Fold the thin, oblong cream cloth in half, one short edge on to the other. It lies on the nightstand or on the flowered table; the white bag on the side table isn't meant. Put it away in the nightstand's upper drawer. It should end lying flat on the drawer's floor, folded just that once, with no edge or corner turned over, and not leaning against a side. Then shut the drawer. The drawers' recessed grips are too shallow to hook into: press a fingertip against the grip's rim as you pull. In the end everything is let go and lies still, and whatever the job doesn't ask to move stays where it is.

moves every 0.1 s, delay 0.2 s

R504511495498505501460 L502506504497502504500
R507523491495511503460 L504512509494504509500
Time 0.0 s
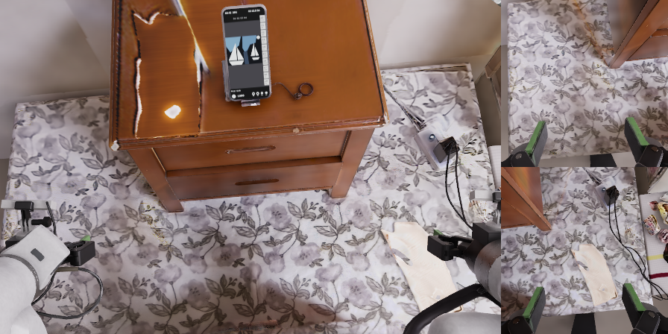C570 R588740303498588548600502500085e575696153 L405739301498588548600501502086e425696152

R511533486493516504460 L506516514491506513500
R513537484492518504467 L506518518490507516500
R513538483491519503476 L507515522491507517500
R512538483491519504484 L507512525492508518500
R512537483491520504494 L509508527494508518500
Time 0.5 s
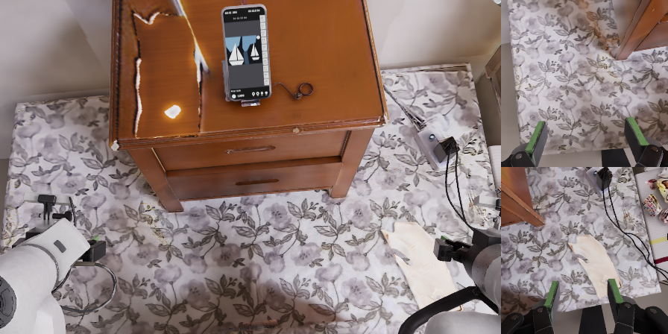C570 R591750299501591541599506485046e572696154 L407745303489591541599514495086e426691157

R511537483491520504500 L510507528495508518500
R511537483491520505500 L512506530496508518500
R510537484492520505500 L513505531497508518500
R511537484492520505500 L515504532498508518500
R511537485492520505500 L517503533499509518500
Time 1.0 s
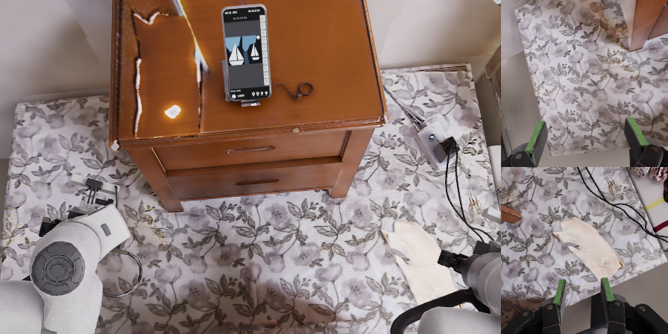C570 R595765292504595530592508461040e566694156 L412751311473589537592536481086e428684167

R511537486492520505500 L520502534501510518500
R511537487492519505500 L523502534502510518500
R511538488493519504500 L527502534503511518500
R511538489493520504500 L530502534504512517500
R511538489493520504500 L534501535505513517500
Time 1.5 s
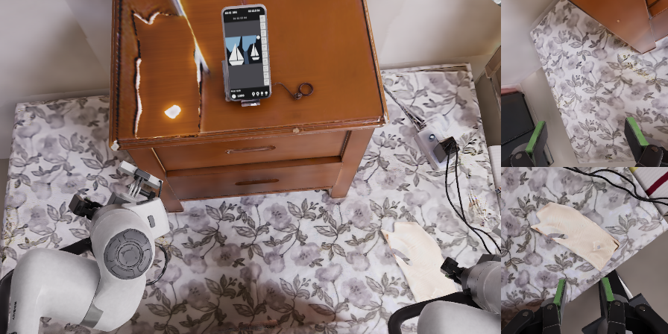C570 R599779285504598518580508440040e561690162 L420754320459581543577555469086e433679176

R511538489492520504500 L537501535506513516500
R511537489492519504500 L540501533506513515500
R511537489492519504500 L542501532507514514500
R508528493495515503500 L533499526506511510500
R508527494495514503500 L534499524506511509500
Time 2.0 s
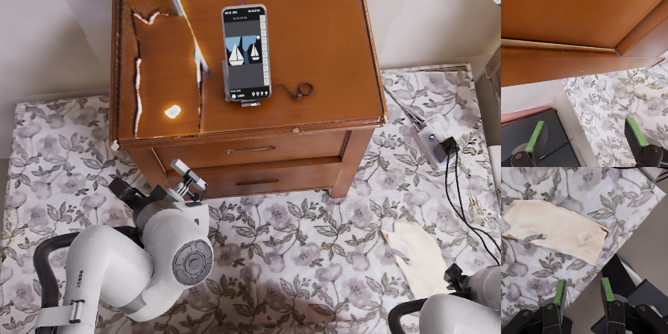C570 R603792279501600507564505423040e560683172 L435756330452568556557572461086e439677184

R508527494495515503500 L537499523506511509500
R507524494496513503500 L535499521506510508500
R507525494495514503500 L539500520507511508500
R507525494495514503500 L543500519507513508500
R506523495495514503500 L541500518507512507500
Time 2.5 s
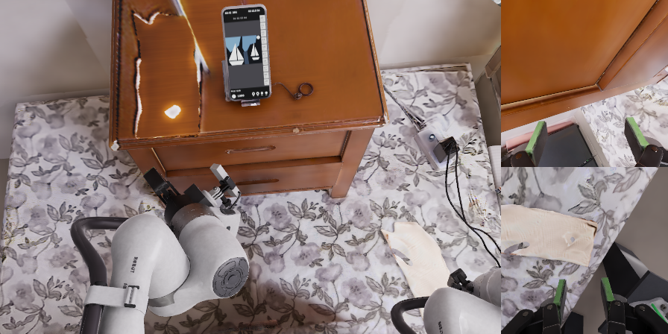C570 R606802276498600500551501414040e562677183 L447757335453558566542581459086e444677188

R506526496496512502500 L544501516507513506500
R506528497497510502500 L546501515507513506500
R505528498497508502500 L547501514507513506500
R504530499498506501500 L549502512508514506500
R503531500499504501500 L551502511508515506500
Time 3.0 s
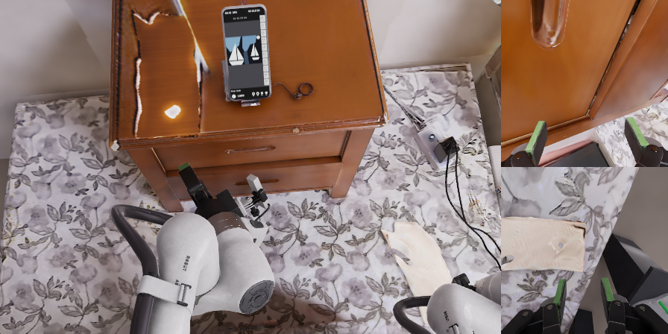C570 R608811273495600495540498408040e566673194 L463760338460549578527587459086e450678191

R502530501500503501500 L549502509507514505500
R501523501 L537499508506510504500
R501515501 L532497506506509503500
R501507502 L529496505506509503500
R501502503 L527496504506508502500
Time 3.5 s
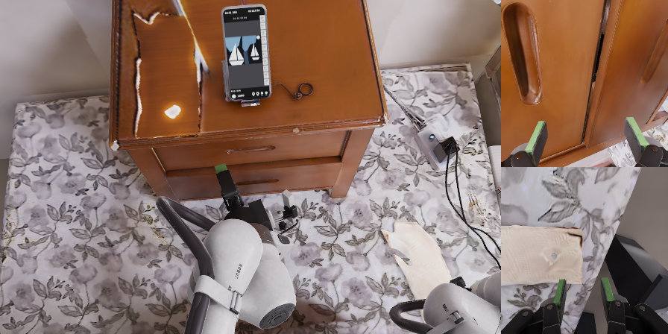C570 R608820272494600494538497407040e572670206 L479763339470542586515591461086e456680193

R501499504 L524495503506507502500
R501499504 L521495503506506502500
R501499503 L518494504505505502500
R501499502 L516494504505505502500e512508496
L515494504504504502500
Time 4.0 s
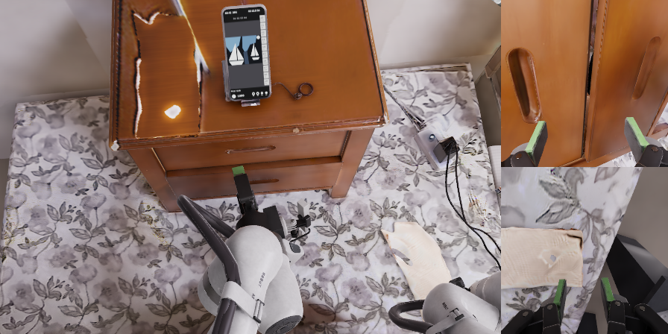C570 R608821272494600494536497407040e573670208 L487764339477539589510592463086e459682193

L515495504504504501500
L515495504504504501500
L512495504504504501500
L509495504504503500500
L507494504503502500500
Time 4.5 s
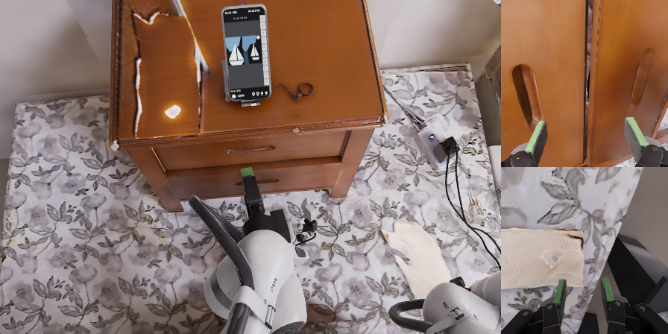C570 R608821273493600495536498407040e573670208 L490764338480537591507593464086e460683192

L506494504503501500500
L506494504503501500500
L505494504503501500500
L504495503
L503496502
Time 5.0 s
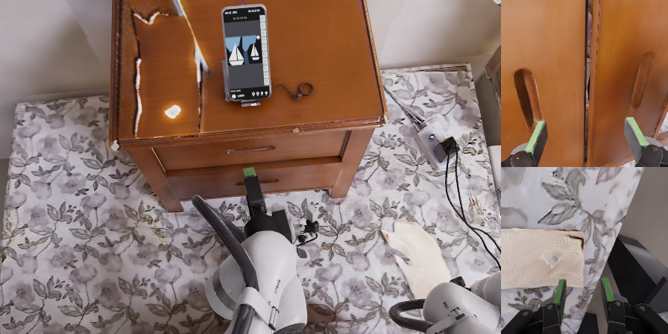C570 R608821273493600495537498407040e573670208 L491764339481536591507593465086e461683192

L502497501
hold
hold
hold
hold
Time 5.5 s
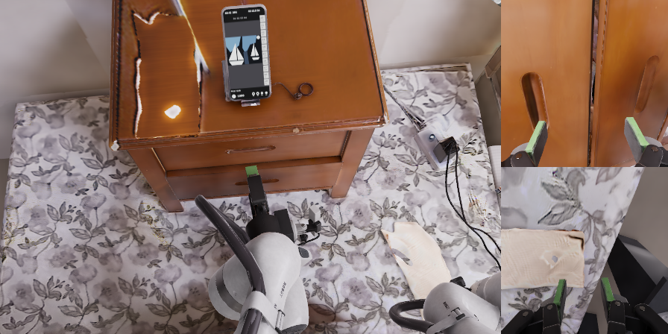C570 R608821273493600495537498407040e573670208 L492763339481534592507594467086e463685191

hold
R501512500
R502522500499501500500
R502523500
R501528499
R501528500
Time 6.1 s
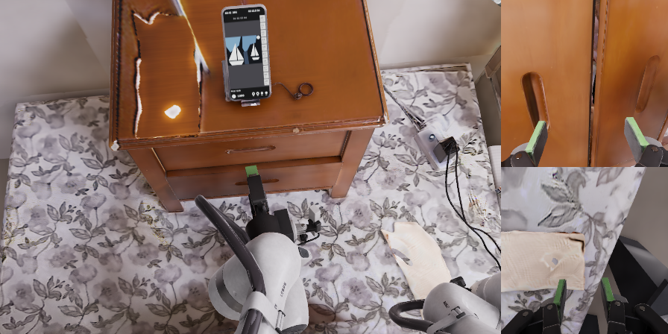C570 R609823273494600495536498407040e575670212 L492763339481534592507594467086e463685191

R501526501
R500521502
R500518503
R499515504
R499514504
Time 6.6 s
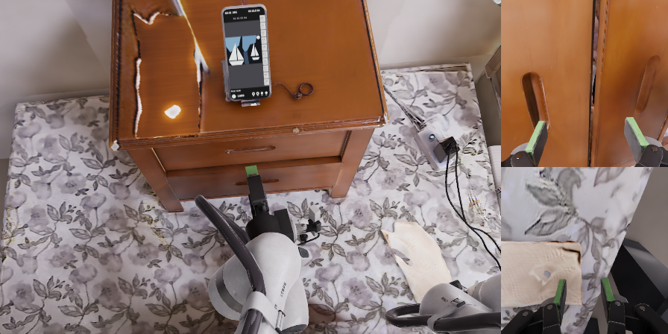C570 R609831272493600494535497407040e581670222 L492763339481534592507594467086e463685191

R499513503
R499514502
R499514502
R499512502
R499509502
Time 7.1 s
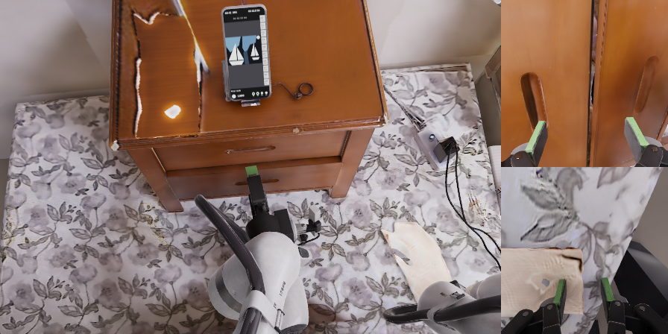C570 R609835272493600494535497406040e584671228 L492763339481534592507594466086e463685191

R499506502
R498505502
R498505502
R498504502
R498504501
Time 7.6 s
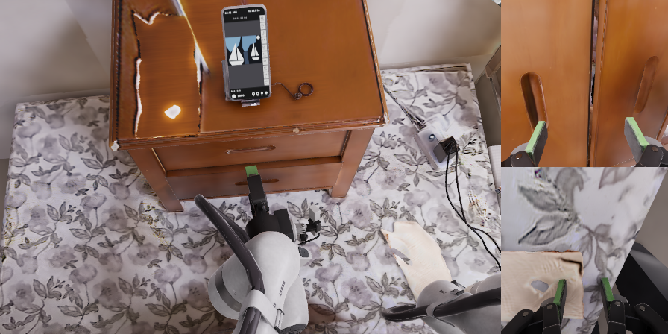C570 R610836273493600495535497407040e585672230 L492763339481534592507594467086e462684191

R498504500
R498504500
R498504500
R498503500
R498503500
R498503500
R498503500
R498503500
R498503500
R498503500499499500460
R498503500499499500460
R498504498499500500463
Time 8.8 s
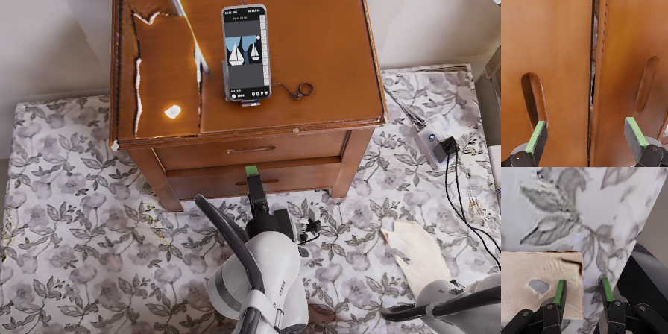C570 R610836273493600495536498407037e585672231 L492763339481534592507594467086e462684191

R499505495498501500472
R499505492498501500481
R497506493498500500487
R496505493498500500491
R496505493498500500491
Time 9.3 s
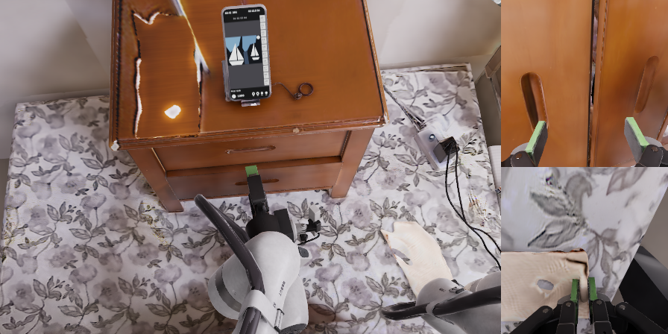C570 R610835274494600496536498407009e585672231 L492763339481534592507594466086e462684191

R496504493498500500491
R496504493
R496504493
R496504493
R496504493
R496504493
R496504493
R496504493
R496504493
R495493495
R495482496
R494472499
R493462501
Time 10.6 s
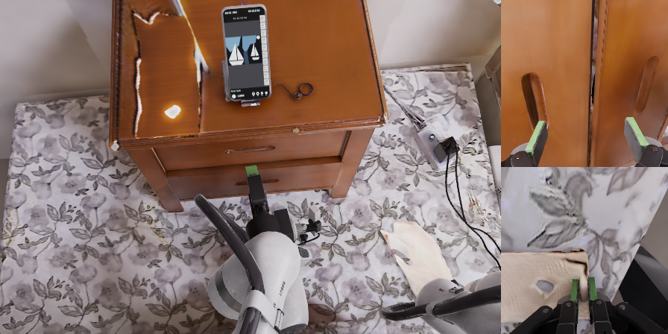C570 R610835274494600495536498407009e584672229 L492763339481534592507594466086e462684191

R494453508
R493448512
R491446518
R489447521
R485450527
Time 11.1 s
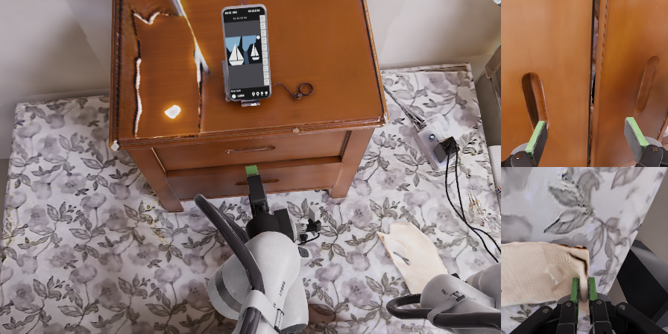C570 R608824278492600495536498407009e579670218 L492763339481534592507594467086e462684191

R483454531
R482460535
R481466537
R485475528
R484482529498502500491
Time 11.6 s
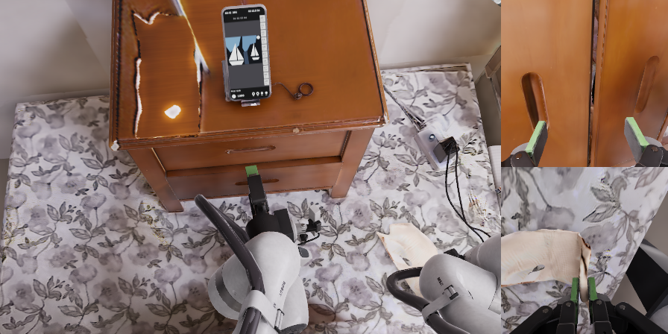C570 R603810291494600496538499407009e574670210 L492763339481534592507594467086e462684191

R482488532497502500491
R484492528497502501491
R482497533497502501491
R482501536497502501491
R484502531497503500491
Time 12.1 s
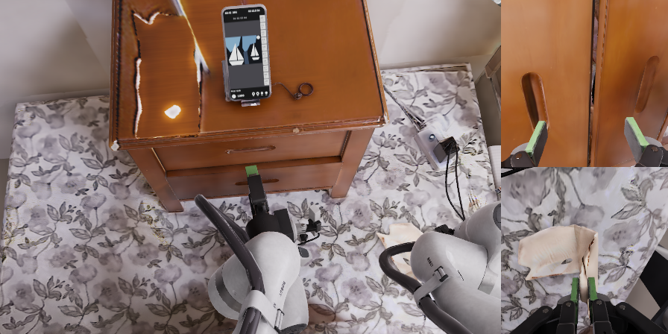C570 R598806303494600497538499408009e575670215 L492763339481534592507594467086e462684191

R483507534497503500491
R483512536498502500491
R487510530
R487516532
R487520534
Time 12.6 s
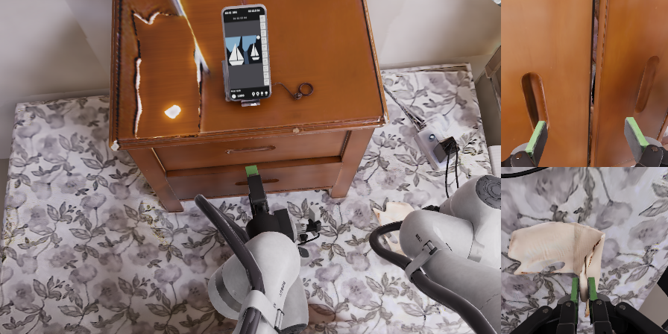C570 R593810315493600494538497407009e577671228 L492763339481534592507594467086e462684191

R490517528
R490523528
R492525527
R494522523
R495521520
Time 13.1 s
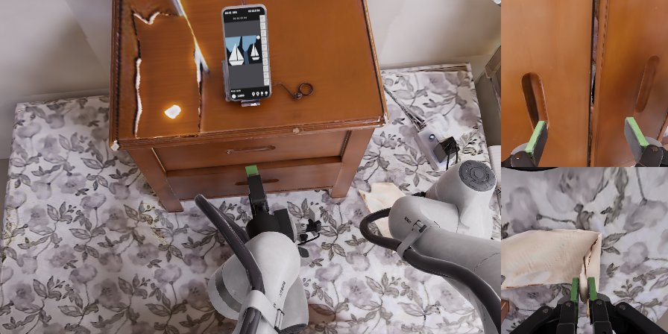C570 R589819324492600494537497407009e580675241 L492763339481534592507594467086e462684191

R496519517
R498519513
R499516509
R500512508
R500508507
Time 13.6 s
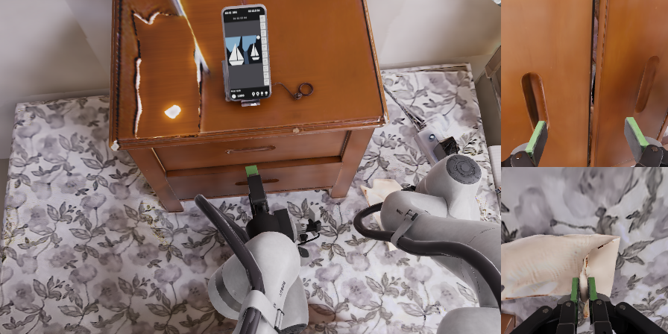C570 R587827329492600494537497407009e582679251 L492763339481534592507594467086e462684191

R500505506
R501504506
R501504506
R501504506
R501502506
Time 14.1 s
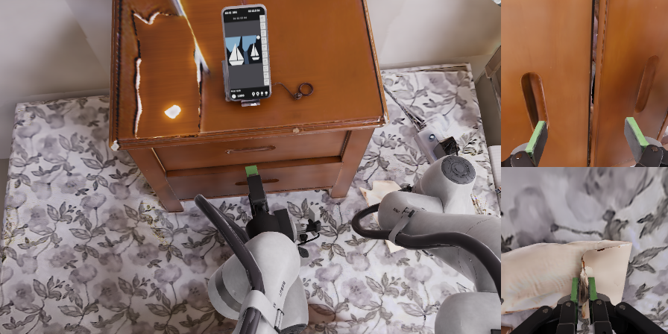C570 R586832330492599494537497407009e584682255 L492763339481534592507594467086e462684191

R501499506
R501496505
R502495505
R502494505
R502494505
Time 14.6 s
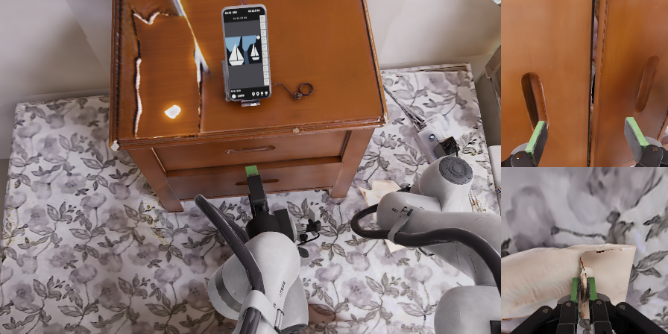C570 R586834330492599493537497407009e584683257 L492763339481534592507594467086e462684191

R502494504
R501495502
R501496500
R500497499
R500497498
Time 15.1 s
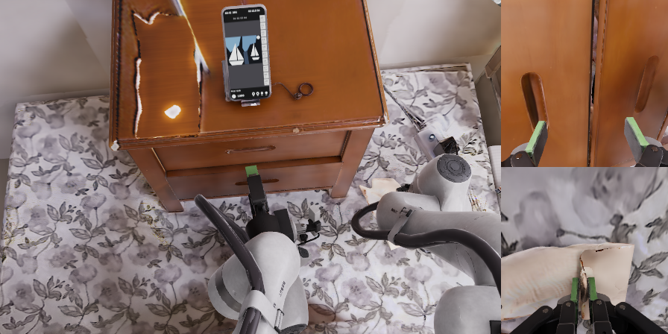C570 R587833332494600494536497407009e584683257 L492763339481534592507594467086e462684191

R500497498
R500497498
R500497498
R500498497
R500499496
R500500496
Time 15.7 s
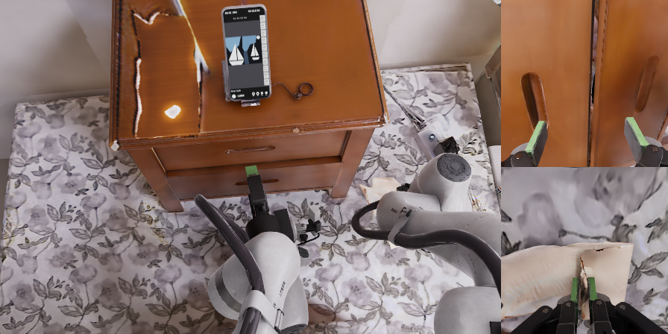C570 R587833332494600495536497407009e584683257 L492763339481534592507594467086e462684191

R500500496
R500500497
R500500497
hold
hold
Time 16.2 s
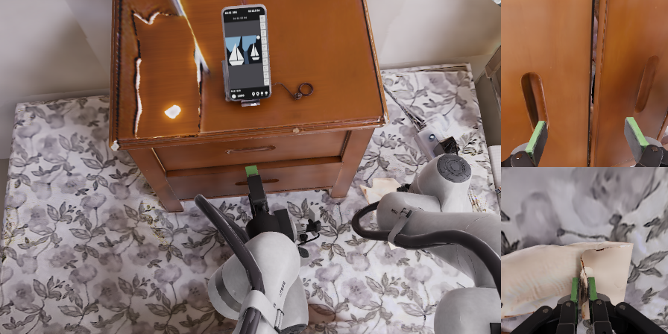C570 R587833332494600494536497407009e584682256 L492763339481534592507594467086e462684191

hold
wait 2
R501490498
R502479495
R504469492
R505462488
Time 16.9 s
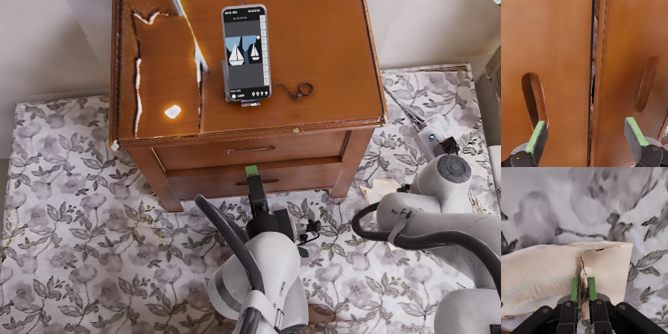C570 R587831331494600494536496407009e583681254 L492763339481534592507594467086e462684191

R507458483
R508457479
R510457474
R511457471
R512461466
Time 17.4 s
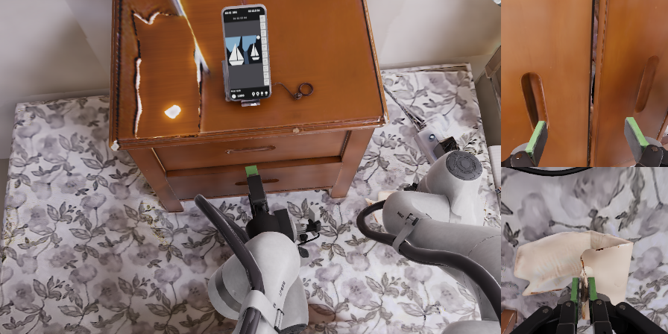C570 R589817326496600493536495407009e580675242 L492763339481534592507594467086e462684191

R513465463
R515472459
R516478456
R511486467501500503491
R511489467502500503491
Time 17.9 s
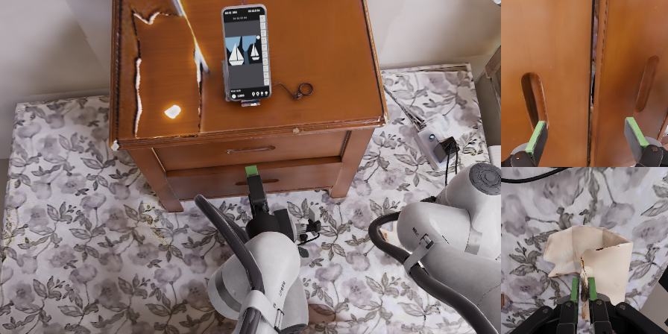C570 R595805313496600493536494407009e577671224 L492763339481534592507594467086e462684191

R512490465502500503491
R510493472502499502491
R511492471
R511491472
R512491472
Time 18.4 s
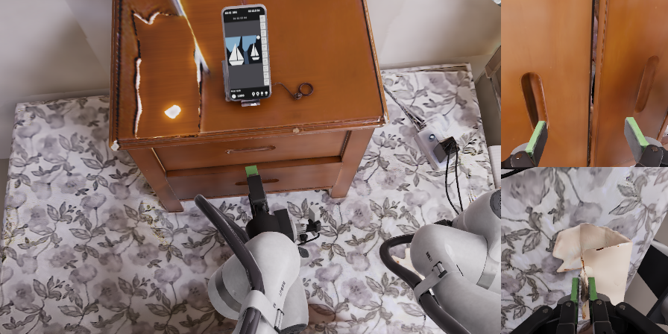C570 R599803300495600493535495407009e574670211 L492763339481534592507594467086e462684191

R510492480
R509493483
R509493486
R510494487
R510495489
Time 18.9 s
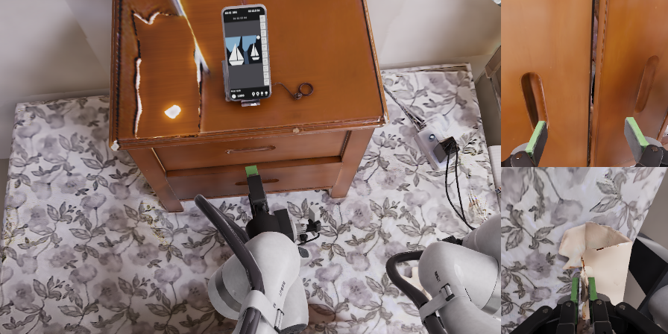C570 R601801292494600493535496406009e571671202 L492763339481534592507594467086e462684191

R510495490
R510495491
R510495492
R511495492
R510495494
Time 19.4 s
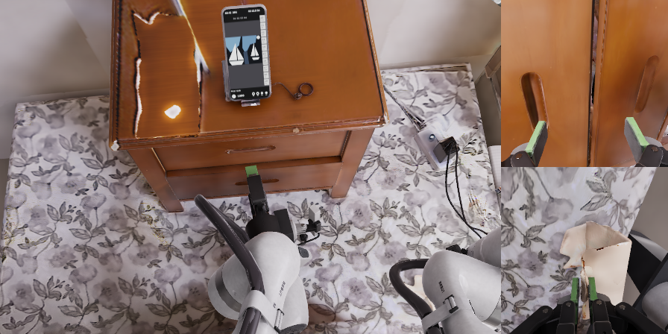C570 R602800287494600494535496406009e569672197 L492763339481534592507594467086e462684191

R509496496
R508497499
R507497500
R507497501
R507497501
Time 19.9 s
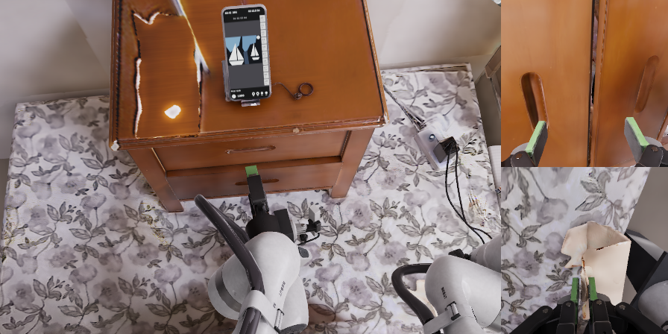C570 R602800285494600494535496406009e568672195 L492763339481534592507594467086e462684191

R506498501
R505498502
R503498502
R501499502
R500499502
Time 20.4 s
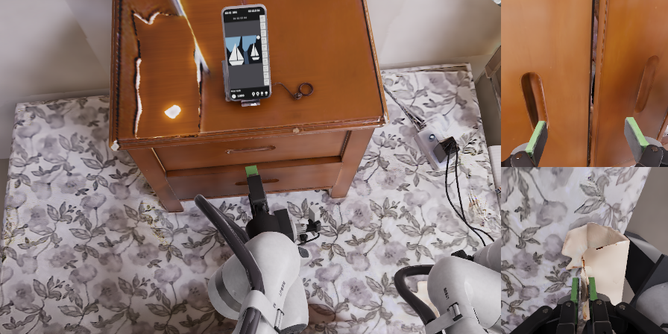C570 R604799285494600494536497407009e568672195 L492763339481534592507594467086e462684191

R500499502
R500499502
hold
hold
hold
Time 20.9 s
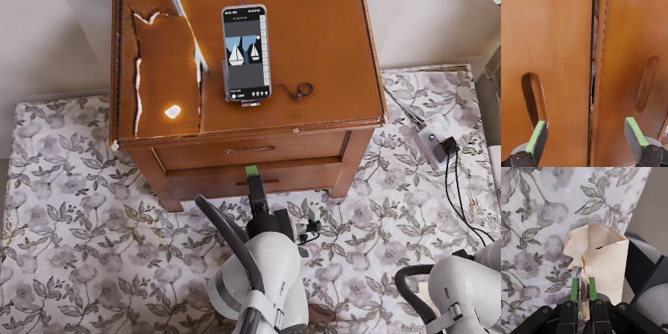C570 R604799286494600495536497407009e568672195 L492763339481534592507594467086e462684191

hold
hold
hold
hold
hold
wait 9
